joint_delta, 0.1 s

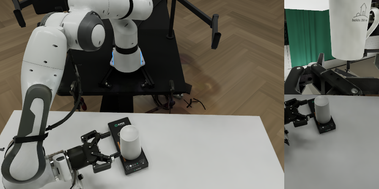R joints -30 69 7 -67 40 63 -148, 510 -30 146, -45 89 -9, -89 -45 1, 88. Camera 913 56 827, -68 1 -73, 2 100 0

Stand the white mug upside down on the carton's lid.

R498531506543493483507501
